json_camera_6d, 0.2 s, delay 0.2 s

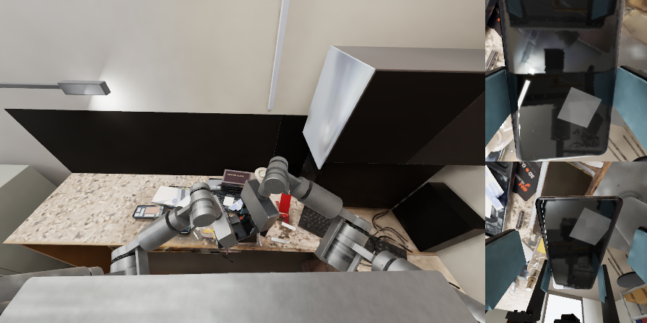R 24 224 620, -26 75 60, 41 65 -64, 82. L -48 270 620, 22 69 69, 41 58 -70, 73. Base. Camera 774, 2 -71 -70
{"right": {"position": [0.024, 0.224, 0.620], "rotation": [0.872, -0.082, 0.482, 0.413, 0.652, -0.636], "gripper": 0.082}, "left": {"position": [-0.048, 0.270, 0.620], "rotation": [0.888, -0.435, 0.152, 0.406, 0.583, -0.704], "gripper": 0.073}, "base": [0.000, 0.000, 0.000]}

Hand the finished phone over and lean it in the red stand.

{"right": {"position": [0.024, 0.235, 0.630], "rotation": [0.872, -0.083, 0.483, 0.415, 0.649, -0.637], "gripper": 0.082}, "left": {"position": [-0.049, 0.271, 0.621], "rotation": [0.888, -0.434, 0.152, 0.406, 0.583, -0.704], "gripper": 0.067}, "base": [0.000, 0.000, 0.000]}
